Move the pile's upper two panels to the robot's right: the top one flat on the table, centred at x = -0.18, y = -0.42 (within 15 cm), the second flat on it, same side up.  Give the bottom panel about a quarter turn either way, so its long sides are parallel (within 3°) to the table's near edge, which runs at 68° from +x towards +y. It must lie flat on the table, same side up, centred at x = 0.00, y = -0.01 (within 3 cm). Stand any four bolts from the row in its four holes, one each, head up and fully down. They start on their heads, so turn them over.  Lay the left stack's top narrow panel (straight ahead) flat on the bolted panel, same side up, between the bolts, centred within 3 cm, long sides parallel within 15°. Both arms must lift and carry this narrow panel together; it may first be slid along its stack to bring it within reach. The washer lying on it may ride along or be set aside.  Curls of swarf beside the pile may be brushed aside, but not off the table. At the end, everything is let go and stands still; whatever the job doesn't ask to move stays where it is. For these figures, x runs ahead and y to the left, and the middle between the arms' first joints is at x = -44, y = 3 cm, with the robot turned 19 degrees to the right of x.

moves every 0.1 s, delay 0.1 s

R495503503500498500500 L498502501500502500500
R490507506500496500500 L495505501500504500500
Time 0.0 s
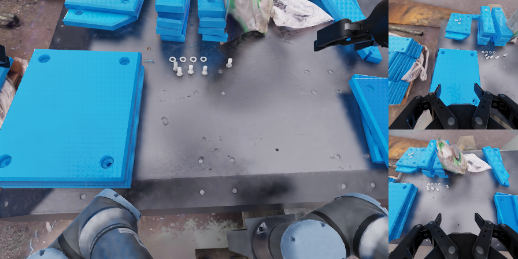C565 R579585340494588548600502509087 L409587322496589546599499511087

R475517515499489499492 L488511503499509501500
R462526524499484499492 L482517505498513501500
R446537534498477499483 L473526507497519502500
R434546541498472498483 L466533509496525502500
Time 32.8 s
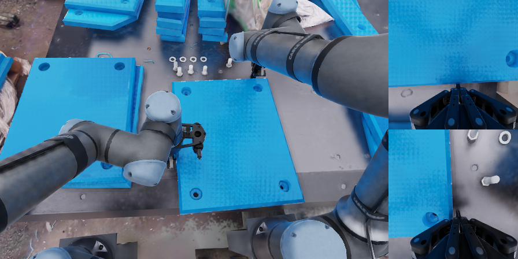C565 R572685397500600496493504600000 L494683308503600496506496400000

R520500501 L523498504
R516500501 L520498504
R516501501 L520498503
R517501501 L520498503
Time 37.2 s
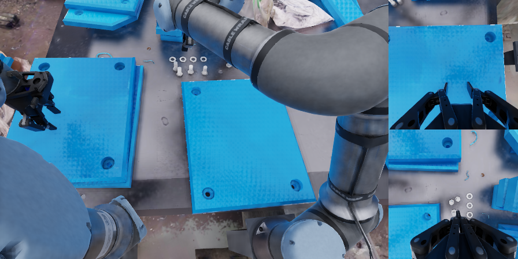C565 R497660407484599495494504600000 L401658329518598497505496400057

R384503510499501507500 L384504526500500494522
R384503510499501507500 L386506525500500494519
R384503510499501507500 L401520521500500495517
R384503509499500508500 L415535517500500496514
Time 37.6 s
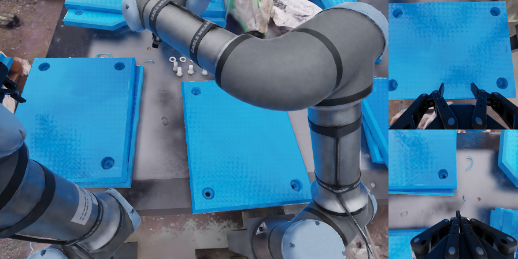C565 R469660410478597495494504600000 L373659335523597498506496400076

R386505509499500508500 L441546511500500497508
R388506508499500508500 L461553507500500498505
R403520506499500506500 L478547503
R417533504499500505500 L488539501
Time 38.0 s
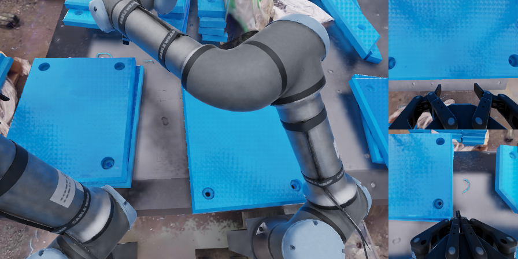C565 R442660413471596494494504600000 L356668339526597498506496400087

R442544501500500503500 L495527500
R462550499 L498517500
R477545499 L500510500
R488538499 L500505500
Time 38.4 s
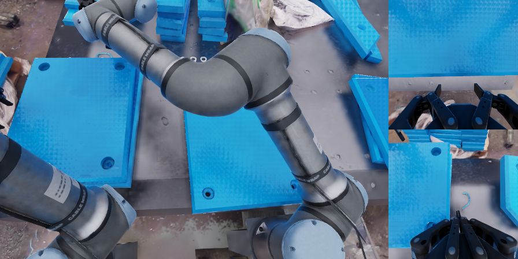C565 R426669413468595494494504600000 L354675339526597498506496400087

R494527499 L500503500
R497519498 L500502500
R498512498
R499508498
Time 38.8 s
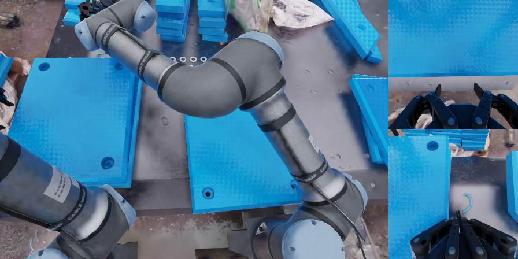C565 R424675413468594495494504600000 L354676339526597498506496400087

R499505499
R500503499
hold
hold
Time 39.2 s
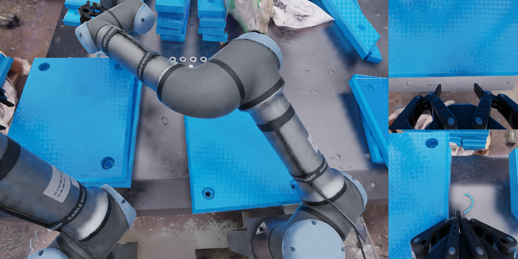C565 R424677413468595494494504600000 L354677339526596498506496400087

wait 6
R500498501
R500498501
R500498501
R499498501
R499498501
hold
hold
hold
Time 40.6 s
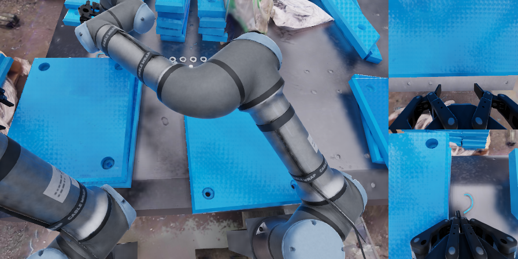C565 R424677413468595494494504600000 L354677339526596498506496400087

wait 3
R496501497499500501500 L502500504
R490501495 L505501508
R495501492499500500500 L511500505
R500501490500500497500 L515501501
R505503489500500495500 L517501497
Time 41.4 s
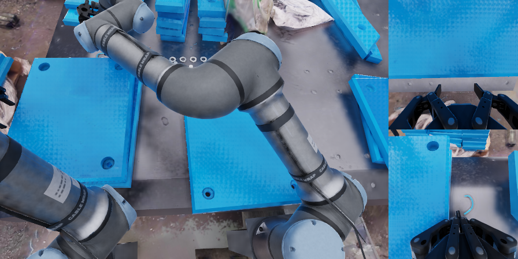C565 R423677412467594494494504600000 L355676340526597498506496400087

R509502489500500494500 L518501493
R512499489500500495500 L519500492
R515499489500500496500 L521500491
R517499489500500496500 L522500491
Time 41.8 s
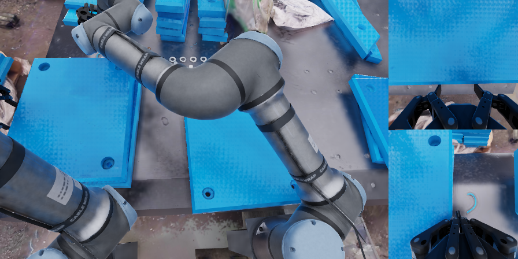C565 R425677410471596494494504600000 L359676339526597498506496400087

R517499489500500497500 L526501490
R518499489 L526501490
R518499489 L526501490
R519499488 L526501490
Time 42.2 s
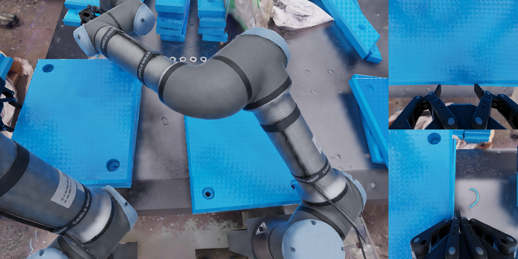C565 R429677408474596494494504600000 L364676336525597498506496400087

R519499488 L526501491
R520499488 L526501491
R519499488 L526501491
R520500488 L526501491
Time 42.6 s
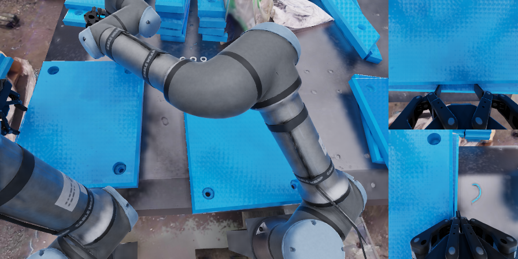C565 R434677406474596494494504600000 L369676334525597498506496400087

R519500489 L526501491
R520500489 L525501490
R520499489 L525501490
R520499489 L525501490
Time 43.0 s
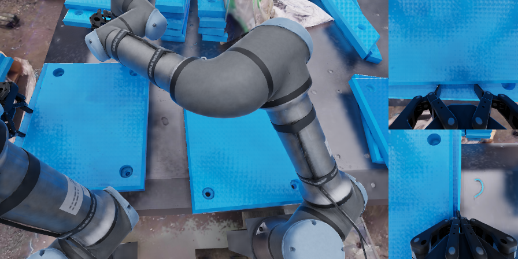C565 R439677403474596494494504600000 L374676332525597498506496400087

R520499489 L524501491
R520499489 L524501491
R520499489 L524501491
R520500489 L524501491
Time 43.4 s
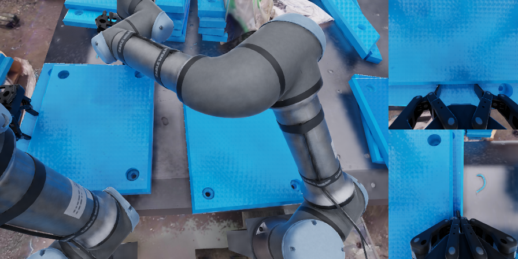C565 R443676401474596494494504600000 L379676330525597498506496400087

R519500489 L524501491
R519500489 L524501491
R519499489 L524501491
R520499489 L524501491
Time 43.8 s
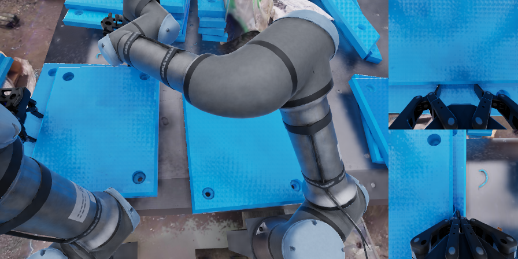C565 R448676399474596494494504600000 L384676328525597498506496400087

R520499489 L524501491
R520499489 L524501491
R520499489 L524501491
R520499490 L525501491
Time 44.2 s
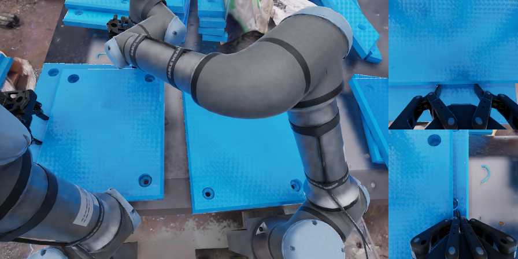C565 R453676397474596494494504600000 L389675326525597498506496400087

R519499490 L524501491
R519499491 L525501492
R520498491 L525501493
R520498491 L525502493
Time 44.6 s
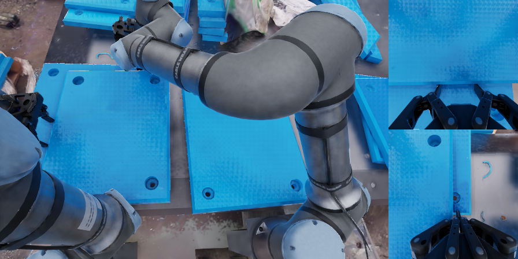C565 R458676395474596494494504600000 L394675324525597498506496400087

R520498492 L524502493
R521498492 L525502494
R521498493 L525501494
R521498494 L526501495
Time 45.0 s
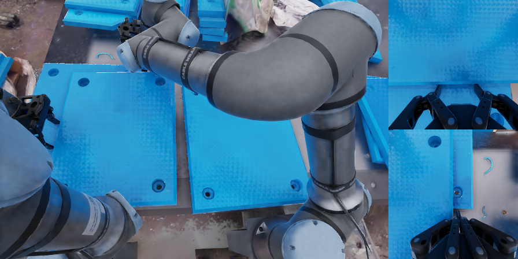C565 R463675393474596494494504600000 L399675322525597498506496400087

R521499495 L525501495
R521499496 L526501496
R521499497 L526501497
R521499497 L527501497
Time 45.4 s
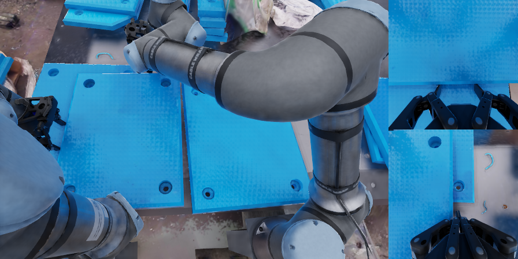C565 R468675392474596494494504600000 L404675321525597498506496400087

R521499498 L527501498
R521499498 L527501498
R522500498 L527501499
R522501498 L528502499
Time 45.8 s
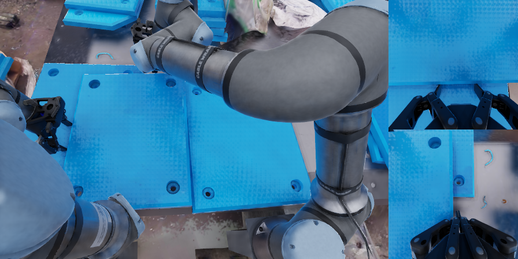C565 R473674392474596495494504600000 L409675321525597498506496400087

R522501498 L527502499
R522502498 L528502499
R523502498 L533502499
R523502498 L536502499
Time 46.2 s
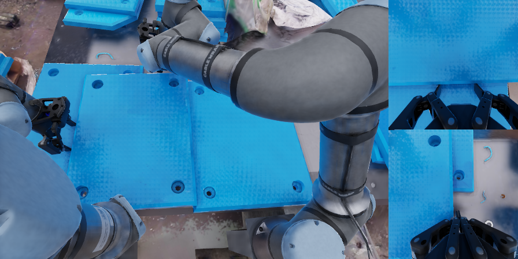C565 R478674392474596495494504600000 L413675321524597498506496400087

R522501498 L534502499
R522501499 L540502499
R522500499 L540502498
R522500500 L534502499
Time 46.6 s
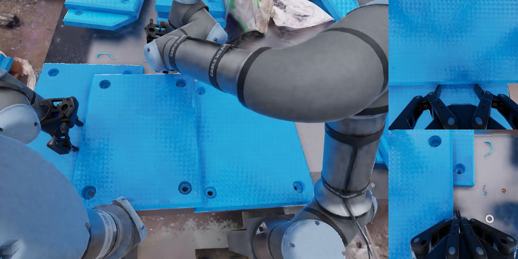C565 R483675392474596494494504600000 L419675321525597498506496400087

R522500500 L529501499
R522500500 L528501499
R521500500 L527501499
R522500500 L527501499
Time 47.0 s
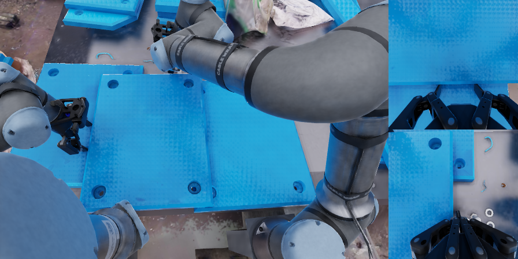C565 R488675392474596494494505600000 L425675321525597498506496400087

R521500500 L526501499
R521500500 L526501499
R522500500 L526502499
R522500500 L526502499
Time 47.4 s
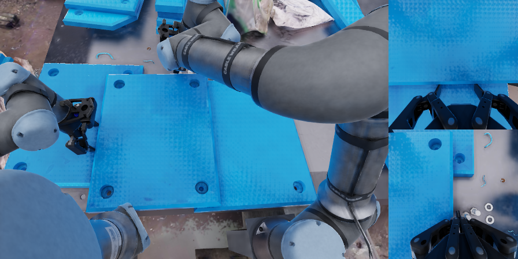C565 R493675392474596494494505600000 L431675321525597498506496400087

R522500500 L526502499
R522500500 L526501499
R522500500 L526501499500499499500
R522500500 L528501499
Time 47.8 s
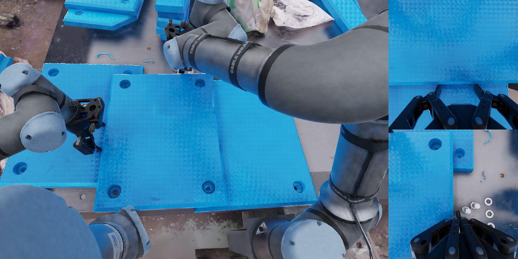C565 R498674392474596494494504600000 L435675321525597498506496400087

R521500500 L533501499
R521500500500499500500 L534501499
R521500500 L533501499
R522500500 L538501499
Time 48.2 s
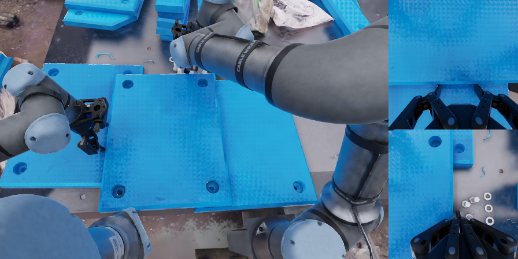C565 R503674393474596494494504600000 L439675321525597498506497400087

R522500499 L538501499
R522500499 L538502499
R522500499 L537502499
R522500499 L532501499
